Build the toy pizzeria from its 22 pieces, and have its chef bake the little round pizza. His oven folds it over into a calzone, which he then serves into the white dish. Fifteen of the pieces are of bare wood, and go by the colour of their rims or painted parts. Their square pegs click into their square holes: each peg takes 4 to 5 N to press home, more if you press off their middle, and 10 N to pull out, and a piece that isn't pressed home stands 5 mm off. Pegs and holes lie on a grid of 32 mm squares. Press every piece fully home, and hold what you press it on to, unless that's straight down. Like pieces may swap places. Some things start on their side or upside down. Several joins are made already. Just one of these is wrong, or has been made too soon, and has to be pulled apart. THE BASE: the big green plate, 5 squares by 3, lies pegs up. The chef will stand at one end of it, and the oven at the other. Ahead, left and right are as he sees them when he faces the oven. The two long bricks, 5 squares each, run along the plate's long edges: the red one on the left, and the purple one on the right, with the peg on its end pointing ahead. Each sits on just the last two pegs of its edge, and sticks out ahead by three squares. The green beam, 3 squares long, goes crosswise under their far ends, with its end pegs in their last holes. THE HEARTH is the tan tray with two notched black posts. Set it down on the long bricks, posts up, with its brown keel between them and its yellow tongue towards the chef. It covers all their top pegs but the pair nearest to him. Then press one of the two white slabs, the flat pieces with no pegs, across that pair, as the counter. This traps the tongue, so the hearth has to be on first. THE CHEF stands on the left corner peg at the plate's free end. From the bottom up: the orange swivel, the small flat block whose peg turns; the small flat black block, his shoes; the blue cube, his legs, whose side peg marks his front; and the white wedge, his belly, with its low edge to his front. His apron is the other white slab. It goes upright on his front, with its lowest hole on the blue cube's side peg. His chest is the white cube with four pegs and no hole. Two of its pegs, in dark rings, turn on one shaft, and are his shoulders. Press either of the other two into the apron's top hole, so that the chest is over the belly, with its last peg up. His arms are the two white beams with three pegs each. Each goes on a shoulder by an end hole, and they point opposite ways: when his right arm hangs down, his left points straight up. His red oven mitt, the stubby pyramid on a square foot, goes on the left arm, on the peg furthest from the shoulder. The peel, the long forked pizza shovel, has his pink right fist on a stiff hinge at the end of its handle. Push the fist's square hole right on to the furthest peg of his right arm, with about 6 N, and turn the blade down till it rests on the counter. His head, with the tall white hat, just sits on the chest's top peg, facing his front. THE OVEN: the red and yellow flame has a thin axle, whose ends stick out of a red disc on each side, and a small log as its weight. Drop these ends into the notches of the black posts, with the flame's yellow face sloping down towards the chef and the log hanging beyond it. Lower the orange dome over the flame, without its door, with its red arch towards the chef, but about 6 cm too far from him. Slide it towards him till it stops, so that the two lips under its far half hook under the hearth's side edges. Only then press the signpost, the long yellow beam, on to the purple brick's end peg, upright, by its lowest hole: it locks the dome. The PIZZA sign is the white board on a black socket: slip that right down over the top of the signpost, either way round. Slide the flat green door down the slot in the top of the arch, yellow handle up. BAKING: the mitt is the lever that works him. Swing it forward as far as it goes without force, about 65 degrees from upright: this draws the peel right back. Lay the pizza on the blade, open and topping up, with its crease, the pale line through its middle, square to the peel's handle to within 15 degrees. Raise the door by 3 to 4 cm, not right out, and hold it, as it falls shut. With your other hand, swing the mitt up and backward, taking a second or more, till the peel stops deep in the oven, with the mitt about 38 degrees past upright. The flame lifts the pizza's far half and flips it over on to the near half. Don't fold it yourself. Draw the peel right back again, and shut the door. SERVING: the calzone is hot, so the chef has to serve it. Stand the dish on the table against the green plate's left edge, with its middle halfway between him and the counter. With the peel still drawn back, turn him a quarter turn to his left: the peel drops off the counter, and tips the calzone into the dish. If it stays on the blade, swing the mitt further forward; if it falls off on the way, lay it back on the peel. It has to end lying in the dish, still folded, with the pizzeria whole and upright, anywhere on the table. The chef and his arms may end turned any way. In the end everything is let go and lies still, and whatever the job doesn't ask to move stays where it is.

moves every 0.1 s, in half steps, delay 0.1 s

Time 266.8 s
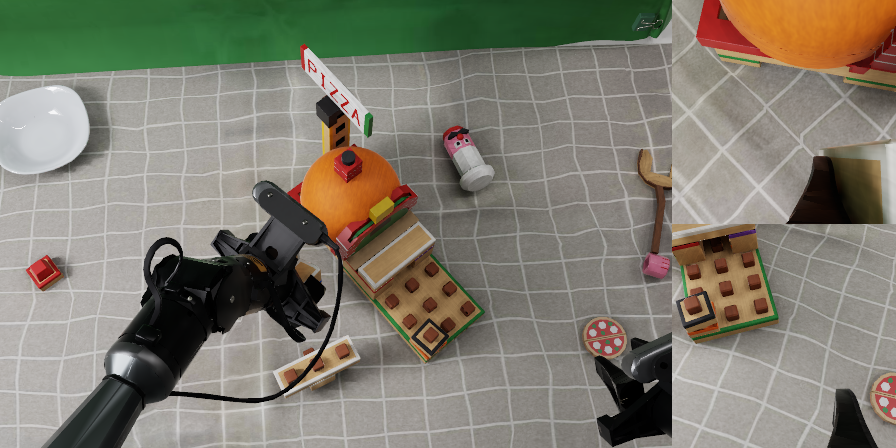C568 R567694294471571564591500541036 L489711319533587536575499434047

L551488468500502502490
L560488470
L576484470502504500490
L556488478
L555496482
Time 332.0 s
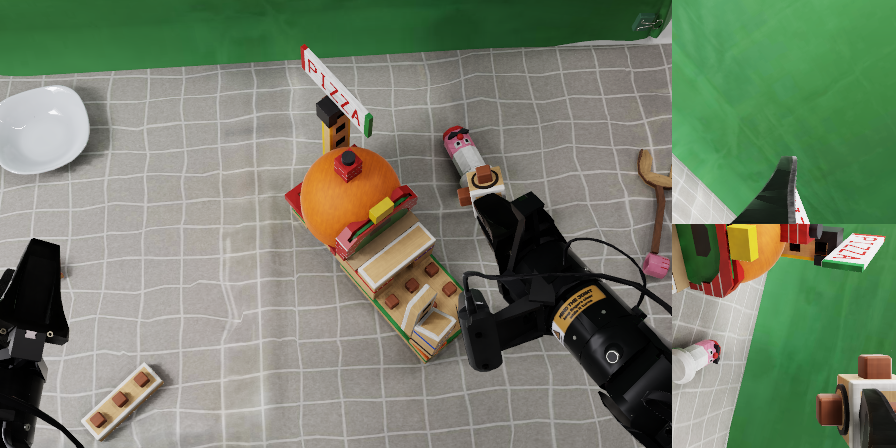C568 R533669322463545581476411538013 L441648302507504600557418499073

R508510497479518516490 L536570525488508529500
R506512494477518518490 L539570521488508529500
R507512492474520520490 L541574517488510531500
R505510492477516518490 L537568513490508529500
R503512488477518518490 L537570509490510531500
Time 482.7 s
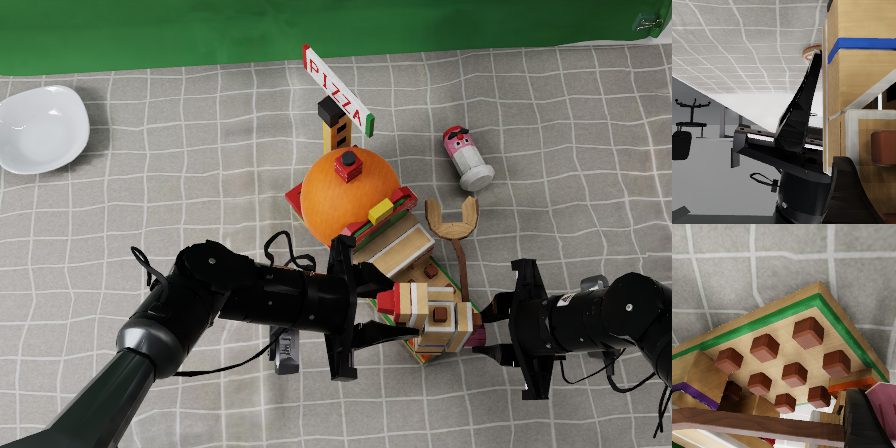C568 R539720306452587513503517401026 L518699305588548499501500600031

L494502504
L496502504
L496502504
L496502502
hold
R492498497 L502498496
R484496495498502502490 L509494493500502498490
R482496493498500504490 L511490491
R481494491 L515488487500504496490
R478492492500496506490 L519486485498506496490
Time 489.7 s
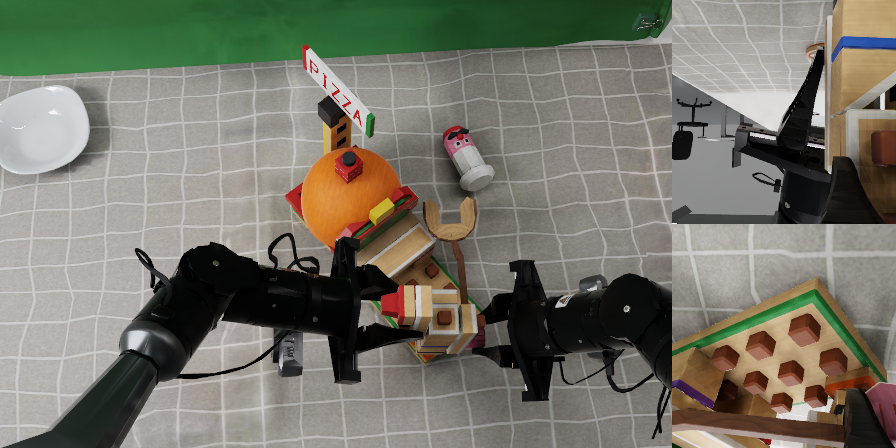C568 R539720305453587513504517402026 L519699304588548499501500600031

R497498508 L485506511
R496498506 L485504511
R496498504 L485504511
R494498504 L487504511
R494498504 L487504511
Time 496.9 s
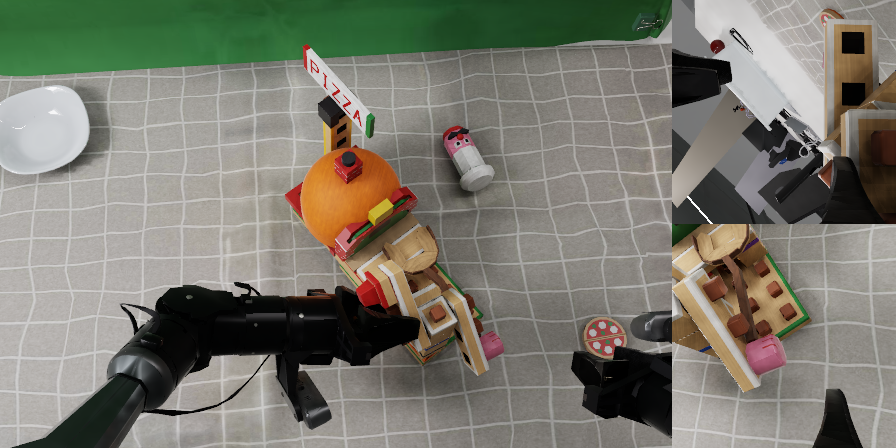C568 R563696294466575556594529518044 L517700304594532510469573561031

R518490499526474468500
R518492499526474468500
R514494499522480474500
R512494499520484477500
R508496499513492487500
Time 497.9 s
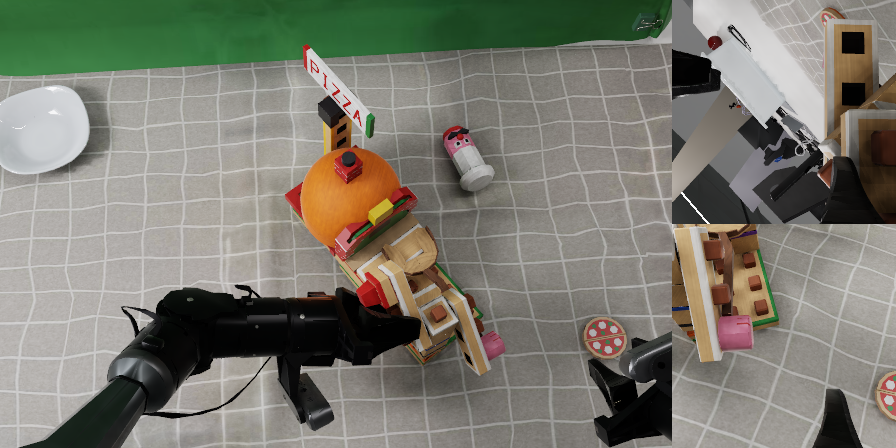C568 R566695293471571564592502540044 L517700304594532511468574559031

hold
hold
hold
hold
hold
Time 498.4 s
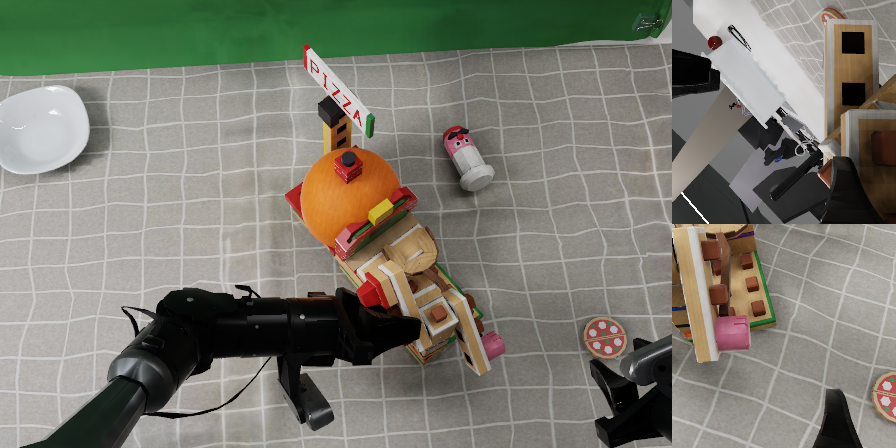C568 R567694293471570565592500540044 L517700304594532511468574559031

hold
L500500500500500500520
L498500500502500500520
L500502500502500500513
L498504498
L498506498
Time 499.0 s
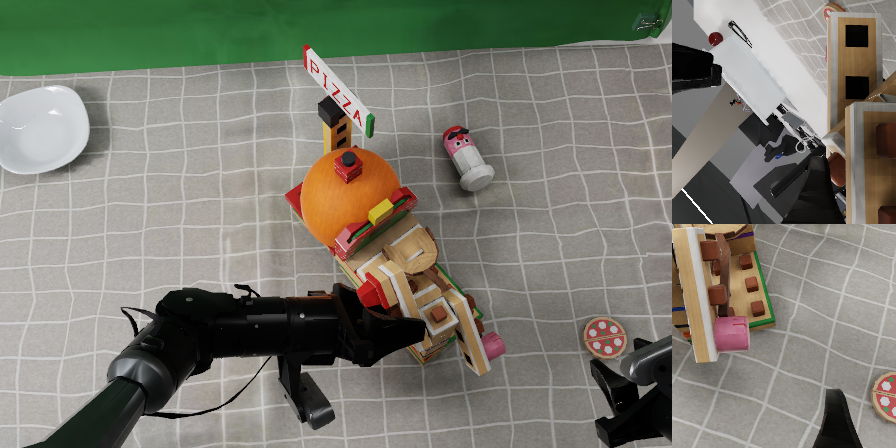C568 R567695293471570565592500540044 L517700304594531512468574559050

L498508498
L498508498
R511504521500506498528 L478500494
R519508540500512496528 L459494491
R528510562505516492514 L445490490
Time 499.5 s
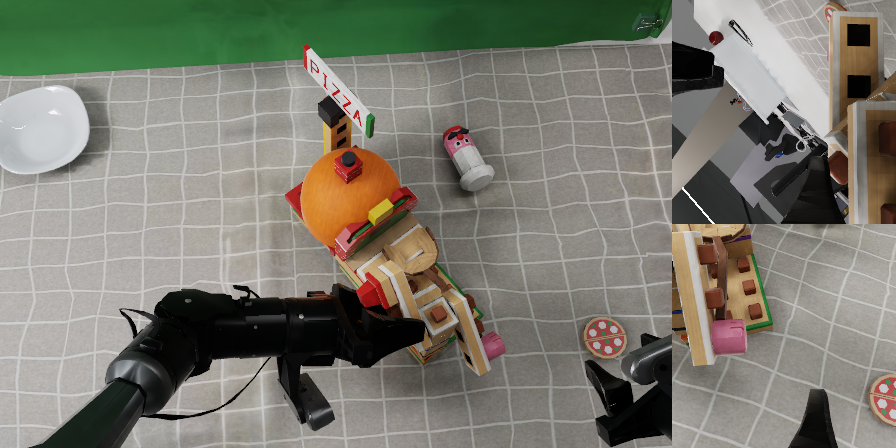C568 R568694295473569567593499538070 L515699304594531513468574559050

R532516579505520492500 L441490488
R530514582507520492500 L445492484498506502500
R524514586509518493500 L455496479504510506500
R518514590511516493500 L464498473509512509500
R515516591513514493500 L468500472513514511500
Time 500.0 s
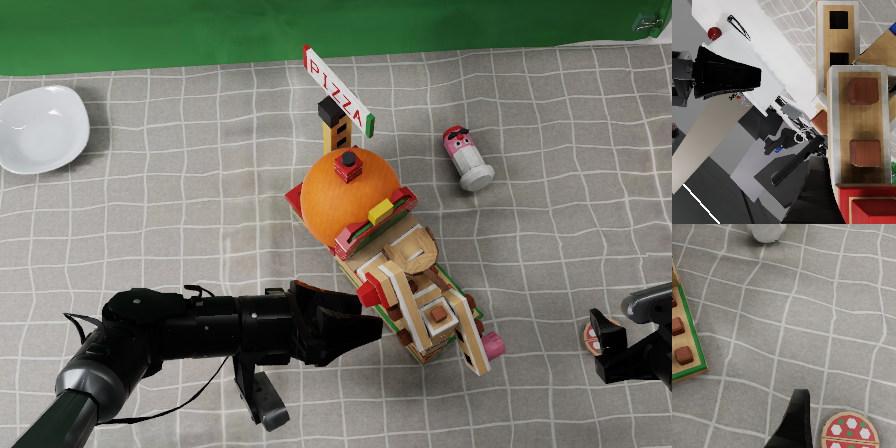C568 R574699311487569571597493525071 L505695303594532514467572561050

R507522591514512495500 L474502470519516513500
R499520590516508495500 L478504468523518516500
R493520590516506495500 L480508468525520516500
R481522589518502497500 L480508470525520518500
R470524586520500501500 L480510470527520518500
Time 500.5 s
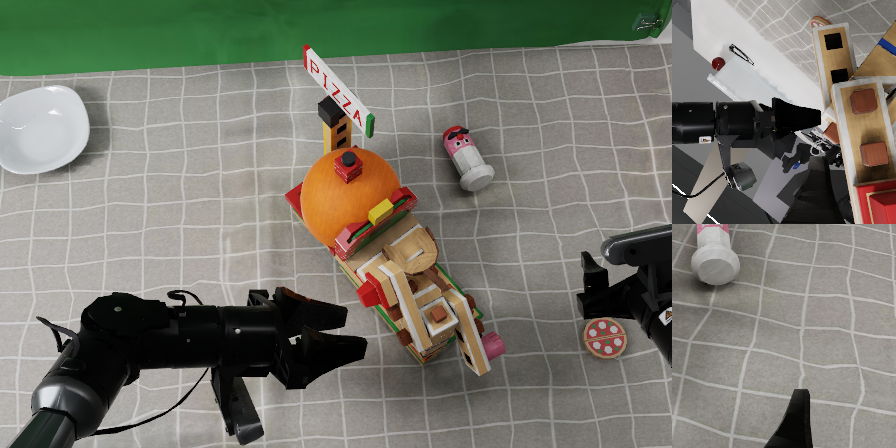C568 R575706328494562578598487518071 L502693298592538510468559574050

R462526581522498504500 L480510470527518518500
R452528575522492508500 L478512472527518518500
R443530570521490510500 L478512476525518518500
R437532566521488512500 L475514480525518520500
R430534555519486513500 L475514480527518520500
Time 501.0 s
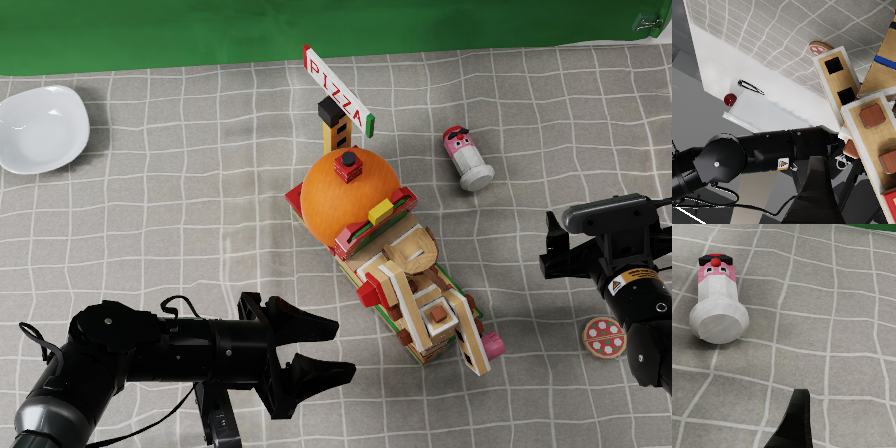C568 R567713343490551585597488519071 L499693294589545507472542587050

R424536547519484515500 L475512480527518520500
R421538540517482517500 L473514480527516520500
R418540530515480519500 L471514482528518522500
R416540524514478521500 L467516482530518522500
R429532515511482519500 L471516488527516520500
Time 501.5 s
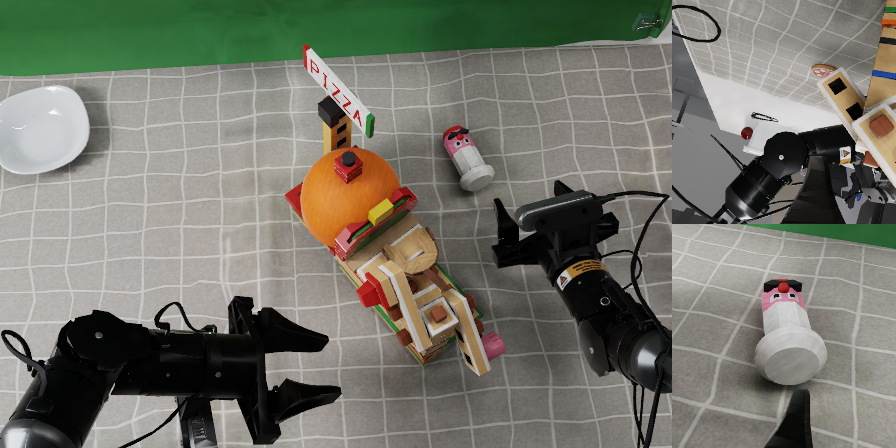C568 R553723350476541588596495529071 L495692289585553506479522595050

R444524522507488513500 L467518488528518522500
R458518531505492508500 L465516487532520526500
R470510526504494506500 L459516485538522529500
R481506513 L457516485540522531500
R486504505 L455518487540524531500
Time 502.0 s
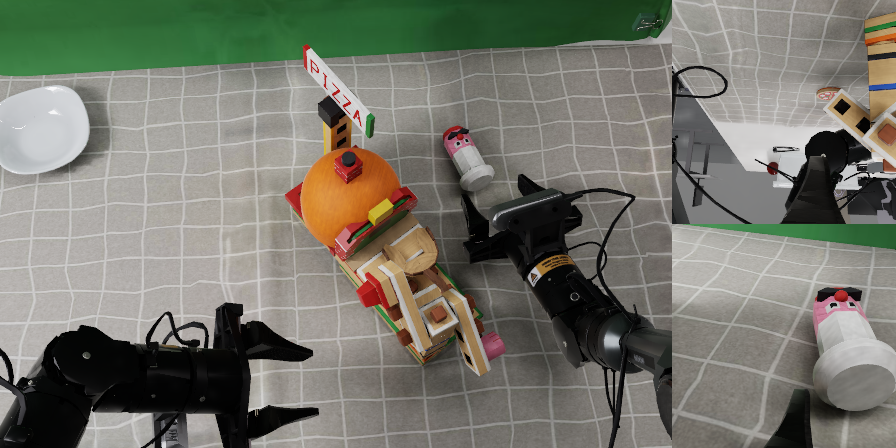C568 R547727354470536588594499533071 L490692285578562508491498600050

R488502503 L453518489538524531500
R490502503 L452516493538524531500
R490502503 L452516496540522531500
R490502503 L452514500540524531500
R490502503 L452514504540524529500
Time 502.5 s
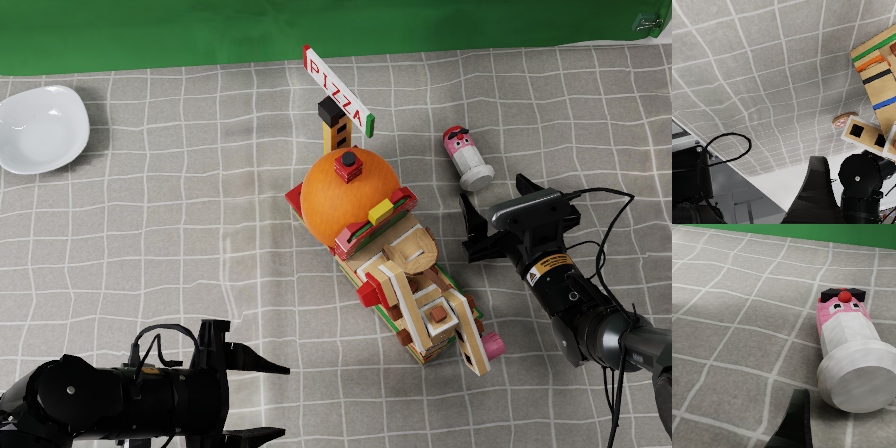C568 R547727354469536588594499533071 L484693282569571513507475597050

R490502501 L453514507540524527500
R492502501 L455514509542524527500
R492500499 L455514511542524527500
R494500500 L455514513542524527500
R494500500 L455512515542524529500
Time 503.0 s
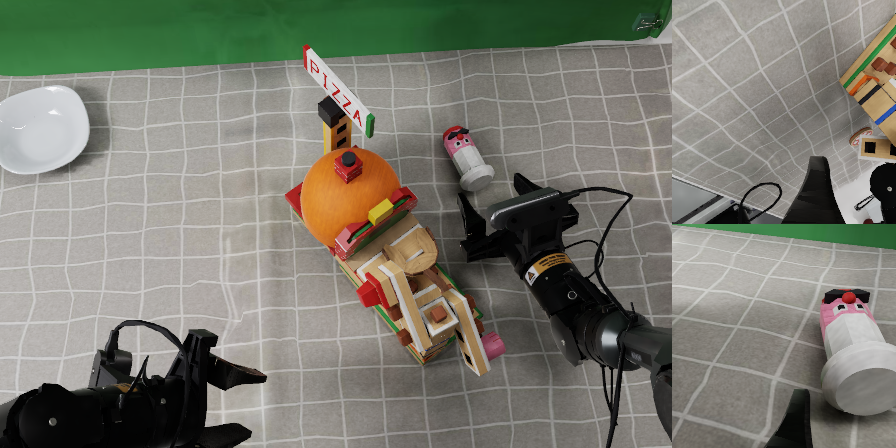C568 R546727354469536588594500534071 L476694282561576524529451582050

R496500500 L457512515542526529500
R496500500 L457510513540526531500
R494500500 L455510513540526531500
R496500500 L455510513540526533500
R496500500 L455510513538526533500
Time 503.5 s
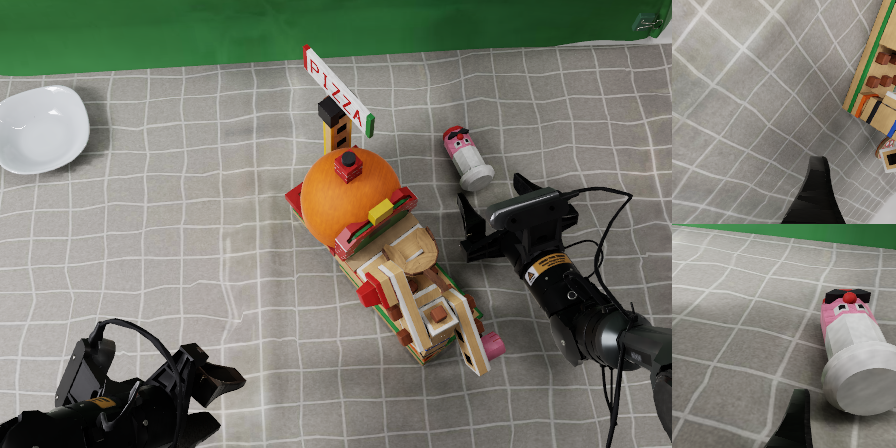C568 R546727354469536588594500534071 L470694283554577534550438561050

R496500500 L455510511538526535500
R496500500 L455508511538524535500
R496500500 L455508511535524537500
R496500500 L455506511535524537500
L455506511533526539500
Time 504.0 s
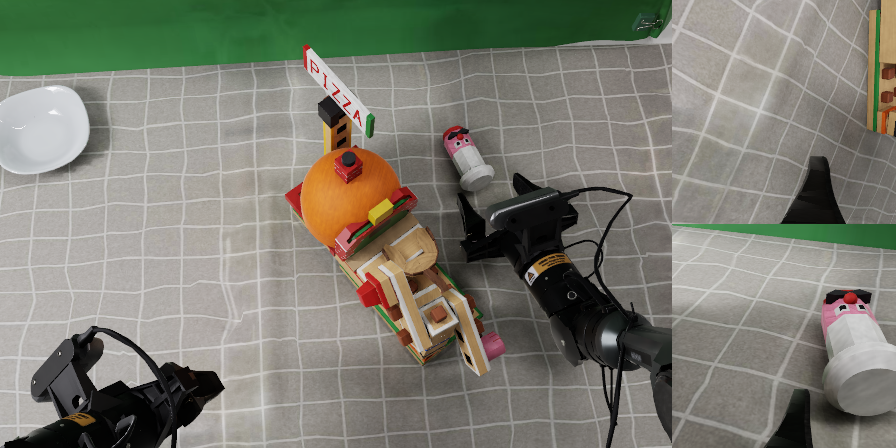C568 R546727354468536588594500534071 L463695284546577544570438535050

L455506509533526539500
L455506509533526541500
L455506509533524541500
L455504509531524542500
L455502509531524542500
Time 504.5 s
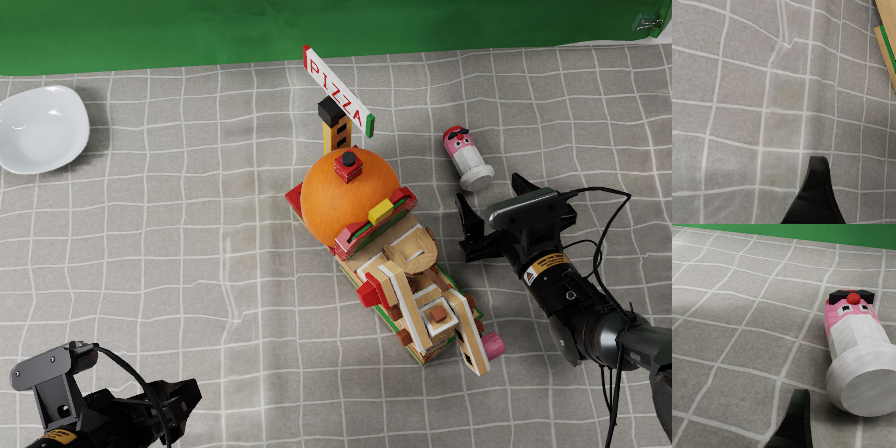C568 R545727354468536588594500534071 L458695284539576552585448512050

L455502507529524544500
L455502507529524544500
L455502507527524544500
L457502507525522542500
L466502505518516533500
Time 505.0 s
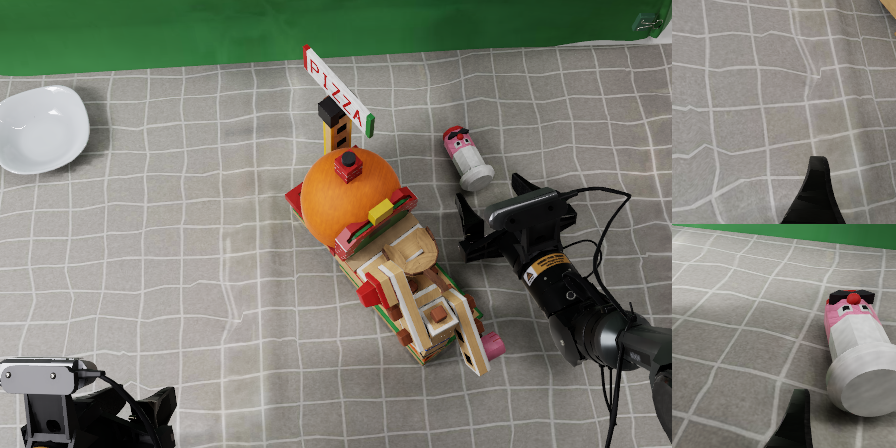C568 R545727354468536588594500534071 L451695284530573561595472487050

L468502506516512531500
L470502504516512531500
L468502504516514533500
L468500506514512531500
L469500506514512529500
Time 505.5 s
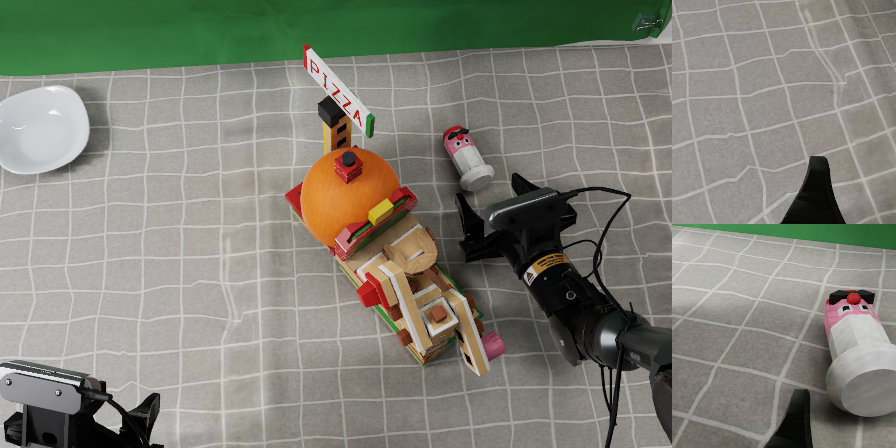C568 R545727354468536588594500534071 L447694284524571566596489476050

L475502506508508523500
L482502505505504516500
L486502505503500510500
L486502505503498508500
L488502505503498508500
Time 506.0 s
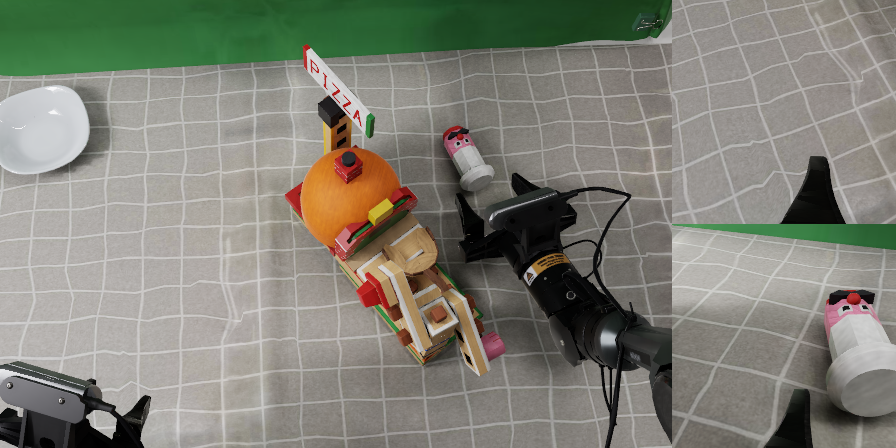C568 R545727354468536588594500534071 L445694284522571567596497472050

L488502505501500508500
L490502505502500506500
L490502505502500506500
L490502505502500506500
L490502505502500506500
L490502505502500506500
L490502505502500506500
L490502505502500506500
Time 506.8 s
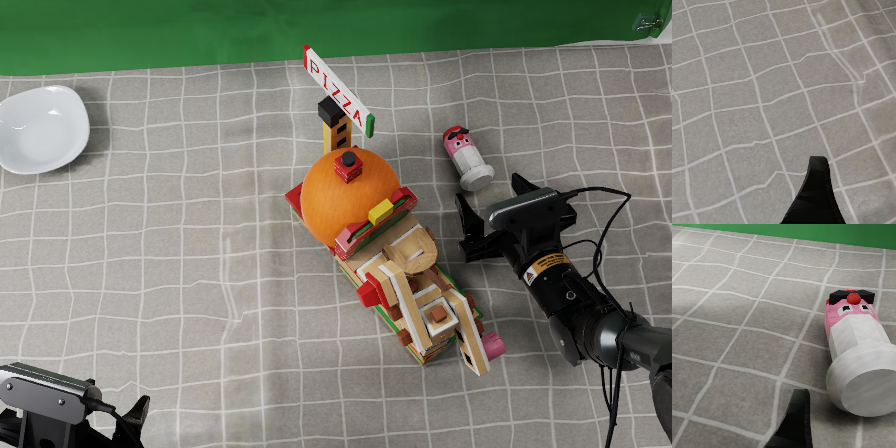C568 R545727354468536588594500534071 L445694284521571567596497472050

L492502505
L494502504
L496500504
L496502502
L496502502
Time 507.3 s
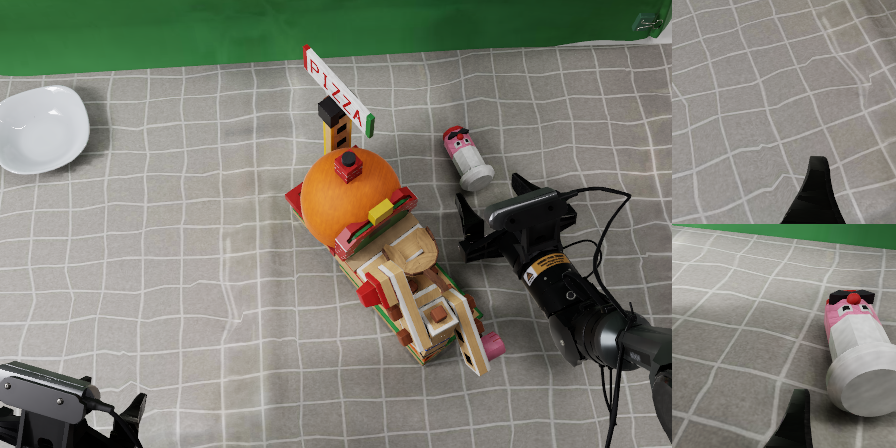C568 R545727354468536588594500534071 L444694285520570568596499472050

hold
R495504514
R490508521
R490510523498500498500
R493512520
R495514516
